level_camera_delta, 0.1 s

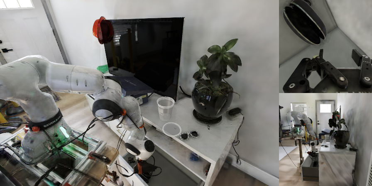R -122 977 602, -36 90 26, -92 -31 -23, 69. Camera 1168, -4 52 85, 100 9 0

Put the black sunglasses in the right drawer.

R502479499500500500499
